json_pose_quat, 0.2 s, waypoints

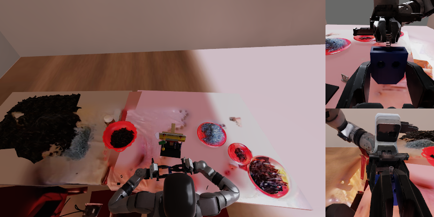R 187 16 191, -14 99 0, 99 14 0, 5. L 184 31 160, 14 -99 -1, -99 -14 0, 37. Camera -116 58 1077, 65 3 -76, 6 -100 1
{"right": {"position": [0.187, 0.016, 0.191], "rotation": [0.536, -0.463, -0.533, -0.463], "gripper": 0.005}, "left": {"position": [0.184, 0.031, 0.160], "rotation": [0.463, 0.537, -0.463, 0.532], "gripper": 0.037}}

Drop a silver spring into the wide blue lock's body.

{"right": {"position": [0.186, 0.017, 0.187], "rotation": [0.536, -0.463, -0.537, -0.459], "gripper": 0.000}, "left": {"rotation": [0.462, 0.537, -0.463, 0.532], "gripper": 0.025}}
